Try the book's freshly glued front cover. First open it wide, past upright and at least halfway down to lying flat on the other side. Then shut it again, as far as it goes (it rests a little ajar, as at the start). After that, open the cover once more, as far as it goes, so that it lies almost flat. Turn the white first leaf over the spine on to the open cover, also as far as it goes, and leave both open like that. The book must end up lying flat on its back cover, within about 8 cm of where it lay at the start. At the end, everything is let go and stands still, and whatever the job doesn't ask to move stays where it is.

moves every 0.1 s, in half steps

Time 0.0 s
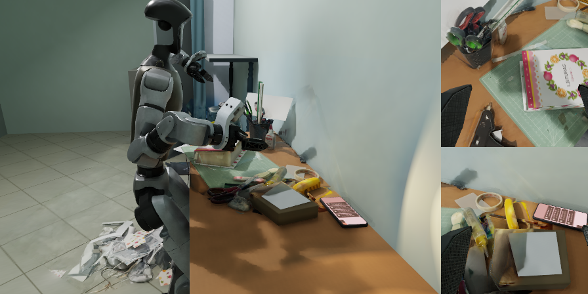C519 R523555428584527546547504412082e451563428 L487536579574558467463495407082e424526565

R498510525503490510500 L504508491512512498500
R496520552504478517500 L508516481522522498500
R495526571505470524494 L511522474534532497500
R492526577505466524494 L512524475536534497500
R492524579507466525493 L512524475536534497494e493486497
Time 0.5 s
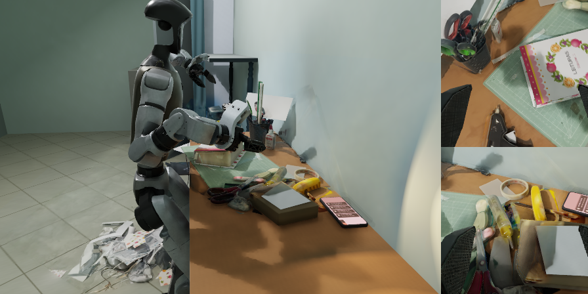C519 R522560439572536560559513421076e453562426 L489540575569564466448511416081e424527565

R491524581507466525500 L512524475536534497494e493480497
R491524581507468525495 L513520469535536495495
R491526581507468525500 L517516468533538492500
R490526578507468525495 L514520471535536495500
R490526576508468527500 L512522475534534497500
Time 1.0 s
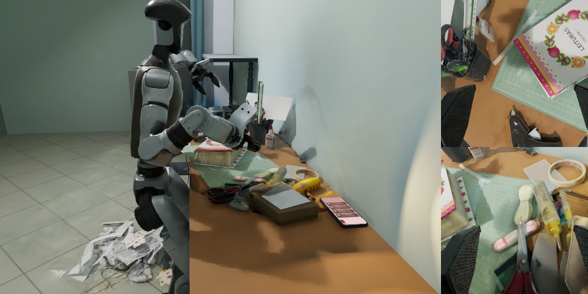C519 R520566456548544576573528438069e460561425 L491545570562571466429531436076e424525565

R491528574508468527495 L513522473534534497500e504486502
R491528574506468526500 L513522473534534497500e504484502
R491528574506468526495 L513522473535536495494
R489528573506468526500 L513520473535536493494
R489528573506468526495 L512522475535534495495
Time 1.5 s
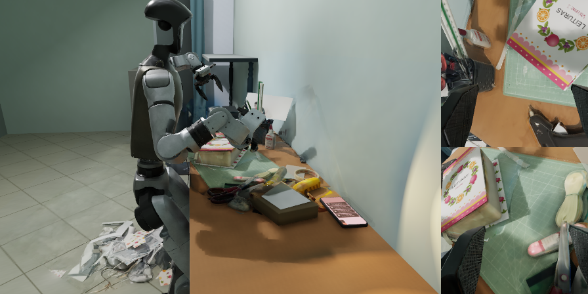C519 R519572472521546586578545457061e471560427 L494550565555578471418545465071e425523566

R487526575506468526500 L512522475535534495500
R489526575508468527495 L512522475534534497500
R489526573508468527500 L512522475534534497500
R492524568505470524495 L512520475532532496500
R493520560505474519500 L511516479528528496500
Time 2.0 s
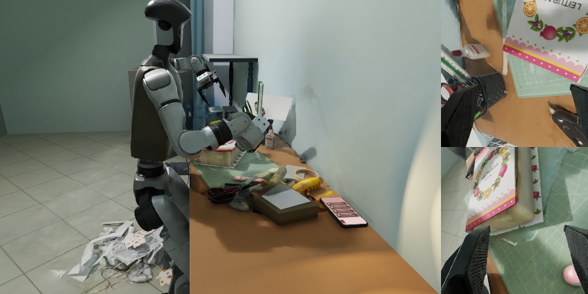C519 R517577488491543590575562478054e481559433 L496555560550583478414551498070e428522567

R494516547504478517500 L509512482523522496500
R499508530503486510500e526488511 L506508490514514497500
R501504524502488505500e523486507 L504506491512512498494
R498498525505488504500 L503506493510512497494
R501496530507490505500 L506506492510512497500
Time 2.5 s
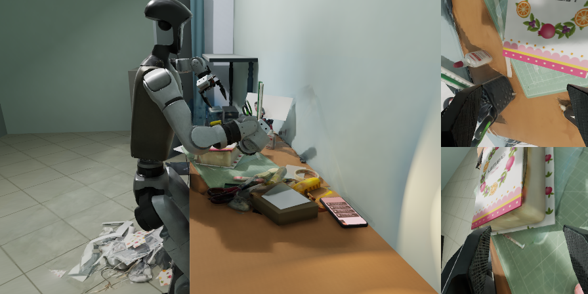C519 R516581493479541589572568485053e486557437 L497557558549585481415552512064e430521568

R500496526505490504500 L505504493510510497500
R502494522506492502500 L505502493507508499500
R503492519504492502500 L503502493507506499500
R503492519504494502500 L505502493505506498500
R503494519504494502500 L504504495505506498500
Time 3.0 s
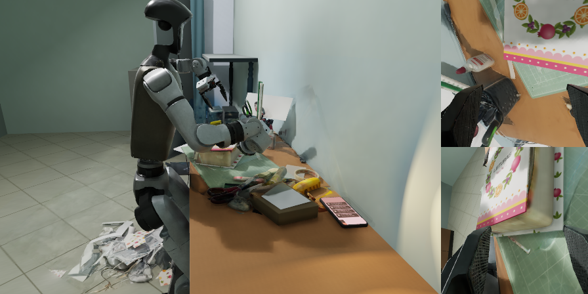C519 R515582497473539588569572489053e489557440 L498558556549586483416551519064e430521568

R504494517504494500500 L503502497505506498500
R505492513503494497500e514486502
R505488509e512486498
R503486508
R504486510
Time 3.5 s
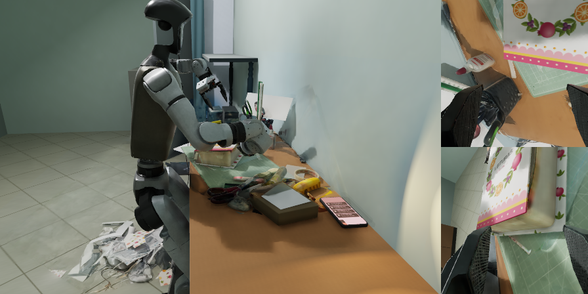C519 R514583498470539587568572491053e490556440 L498559556549586484417551522064e431521568

R508486507
R507488505
R503492503
R501494503
R502496501
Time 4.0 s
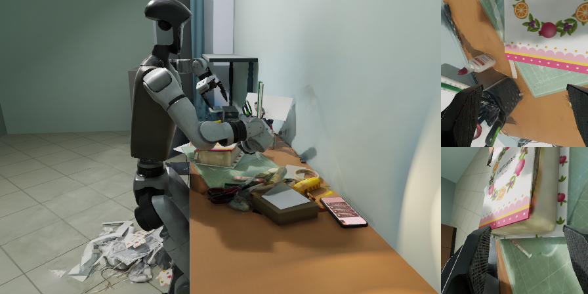C519 R515582499470538588569572492053e491555441 L498558556549586484417551522064e431521568

hold
hold
hold
R482514512 L496504498
R464526524 L492508499
R450536533 L492506499
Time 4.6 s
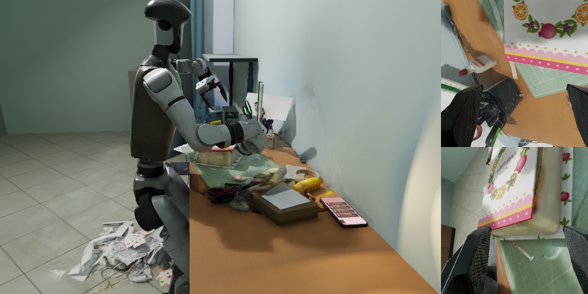C519 R512584501471538588570571492053e489558441 L498559556549585484418552523064e430521568

R447536534500498500500 L493504501
R460526535 L496502500
R470516535 L497502501
R482506527 L497502501
R484504517 L497502503
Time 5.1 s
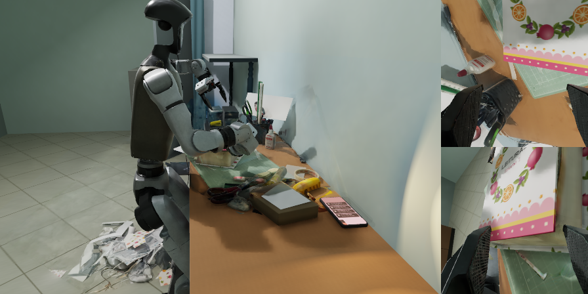C519 R506587508471537588570571494053e484562444 L497559556549585484418552523064e430521568

R482482512501496503500
R479460513506494500500
R467438517517490496500
R457428521526484494500
R461444516524486495500
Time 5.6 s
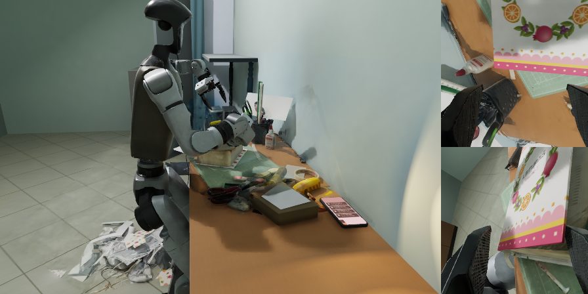C519 R502578511468532589573568501053e484562444 L497559556549586484417552522064e429522568

R456446512528486496500
R447440508531484493500
R454448507526486494500
R449450509529486492500
R439452512533488494500
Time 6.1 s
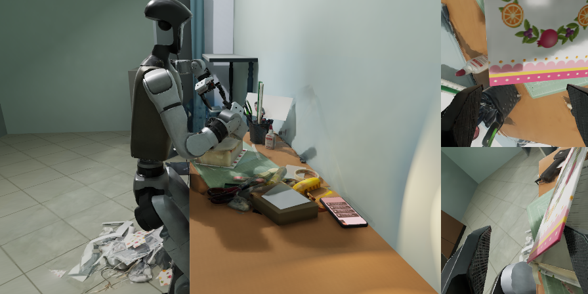C519 R493566513461516591576561521053e480564444 L497559556549586484417552523064e429522568

R443460511528490496500
R438464514528488494500
R429470516531488493500
R436476515528490494500
R459486509517492496500 L495518502500500500489
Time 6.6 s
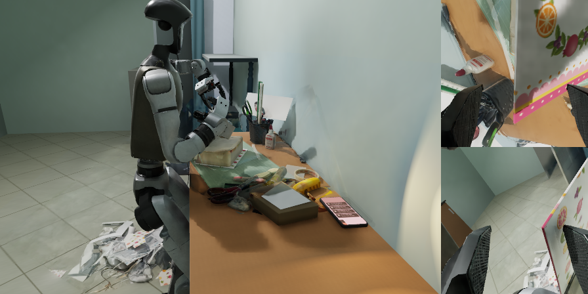C519 R481559515456500590577552538053e472568444 L497559556549586484417552523062e429522567

R483496504505496498500 L488538504500498500489
R488500502 L471534508498494499484
R490502503 L459518511496492498489
R490502503 L442500515495488496494
R490504503 L430494519495486496500
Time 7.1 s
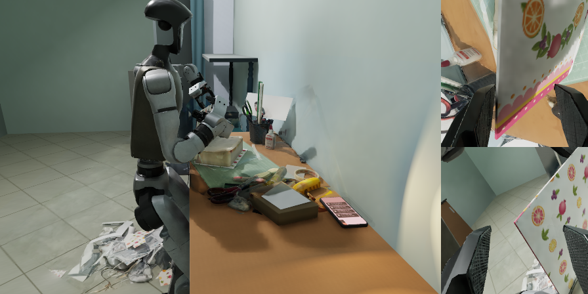C519 R480559515455499589577551539053e471568444 L488563559552584486417554514045e420525562

R493504501 L440492514497488497500
R496502500 L441498513497490497500
L436506513493488495500
L441510513493488497500
L445520512494490498500
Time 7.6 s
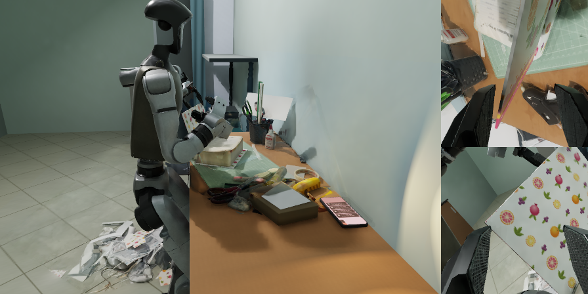C519 R480559515455499589576551540053e471568444 L475564564557582490418557503045e409528551

L447528513496490498500
L447532513494488498500
L468522504496496498500
L478524502496496498500
L483524499496496498500
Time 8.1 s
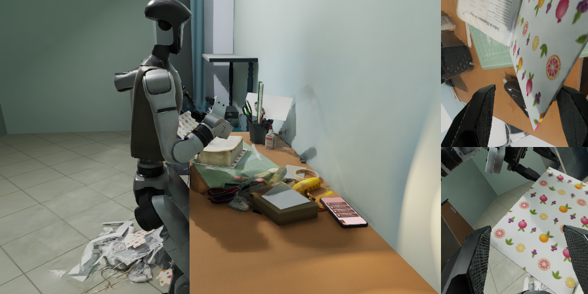C519 R479559515455499589576551540053e471568444 L466569566559580493419559496045e406532545

L482528501494494500500
L485524500496496500500
L487520499
L490516498496498498500
L493514497
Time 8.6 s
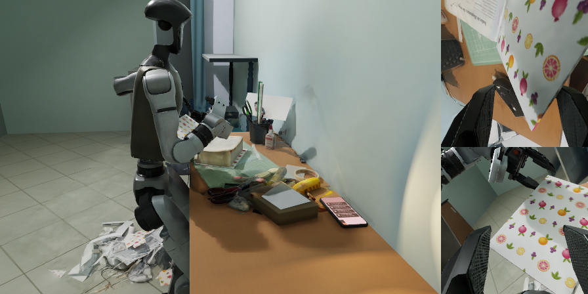C519 R479559515455499589576551540053e471568444 L464573567560580494420559493045e405535543

L493512497496498498500
L493512497
L493512497496498498500
L495508496
L498504495
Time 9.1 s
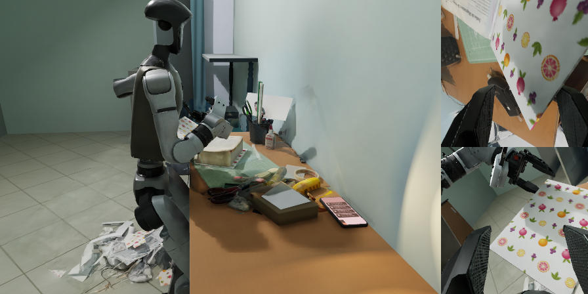C519 R479559515455499589576551540053e471568444 L462575568561579495421560491045e405537541

L500502494
L500500494
L500500494
L500500494
L500500494
L502500496
hold
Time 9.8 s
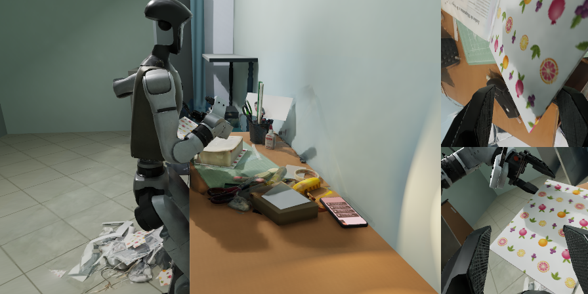C519 R479559515455499589576551540053e471568444 L462576567561579494421560490045e405537542

hold
hold
hold
L516474493503506503500
L533450488504512506500
L539442488505514504500
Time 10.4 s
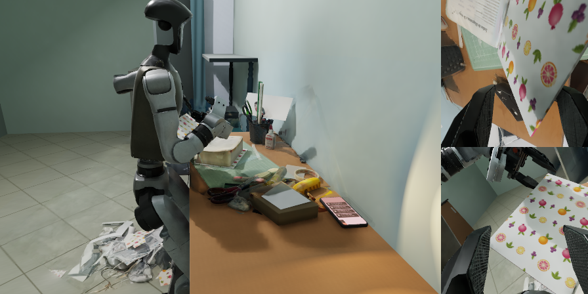C519 R479559515455499589576551540053e471568444 L465571565558581491419558496045e406533544

L551450486506514502500
L561458484506514502500
L560466486505512504500
L563478485505512504500
L569486485507512505500
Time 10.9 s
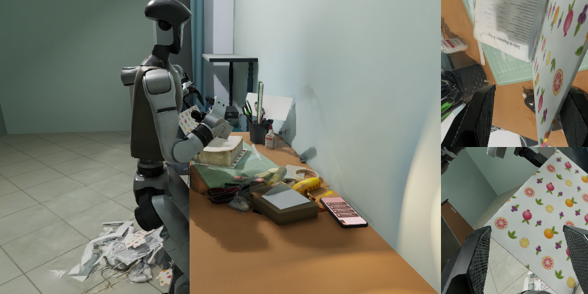C519 R479559515455499589576551540053e471568444 L478564561554583486417555509044e412527554

L566490486507512503500
R502500501 L566500486506510502500
R504500500 L571510486506512502500
R504500500 L565512488507512503500
R521506496490502503500 L563502493507506503509
